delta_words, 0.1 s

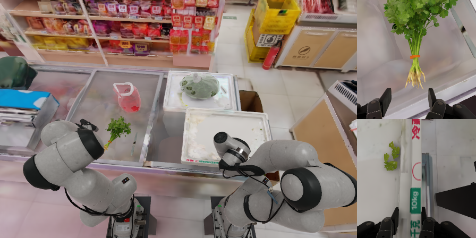R 318 1125 404, 34 94 -4, -10 -1 -99, 37. L -551 1087 536, 13 97 23, 87 0 -50, 61. Camera 1255, 0 83 55, 100 1 0

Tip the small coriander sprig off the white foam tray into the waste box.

R left 25 down 1 away 2 tipaway 0 close 37 L right 0 tipaway 0 open 1
